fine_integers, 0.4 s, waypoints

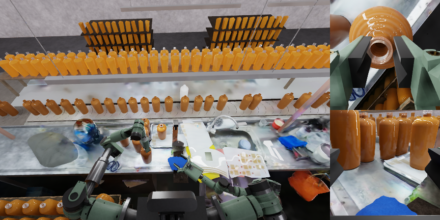R 347 -60 144, 64 77 -4, 77 -64 0, 75. L 396 166 229, 0 1 -100, -83 -56 -1, 21. Camera -86 8 1276, 62 1 -78, -1 -100 -2
34705,-6043,14418,-17352,-8123,-16704,7540,39602,16593,22870,-27678,14670,55,2145

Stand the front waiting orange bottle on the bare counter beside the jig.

34707,-6048,14425,-17352,-8122,-16705,7487,40729,8121,21891,-27710,14717,-29,0
